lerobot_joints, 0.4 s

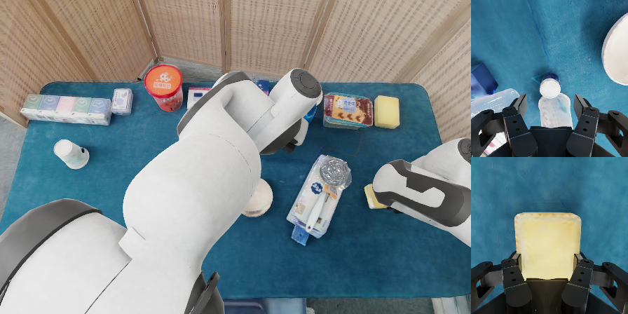R joints -16 21 -1 -133 1 153 14, 495 -406 43, -1 0 -100, -98 -22 1, 55. L joints -35 32 10 -103 11 128 25, 582 12 100, 2 26 -97, -97 23 5, 60. Camera 243 21 854, 36 4 -93, 13 -99 1
{"right_j1.pos": -15.9, "right_j2.pos": 20.7, "right_j3.pos": -1.4, "right_j4.pos": -133.0, "right_j5.pos": 1.3, "right_j6.pos": 153.3, "right_j7.pos": 14.0, "right_grip.pos": 65, "left_j1.pos": -34.8, "left_j2.pos": 31.6, "left_j3.pos": 9.7, "left_j4.pos": -103.4, "left_j5.pos": 11.2, "left_j6.pos": 128.2, "left_j7.pos": 24.9, "left_grip.pos": 71}

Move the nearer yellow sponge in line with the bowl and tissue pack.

{"right_j1.pos": -15.9, "right_j2.pos": 19.9, "right_j3.pos": -1.6, "right_j4.pos": -135.1, "right_j5.pos": 1.1, "right_j6.pos": 154.7, "right_j7.pos": 14.0, "right_grip.pos": 18, "left_j1.pos": -34.8, "left_j2.pos": 31.6, "left_j3.pos": 9.7, "left_j4.pos": -103.4, "left_j5.pos": 11.2, "left_j6.pos": 128.2, "left_j7.pos": 24.9, "left_grip.pos": 71}
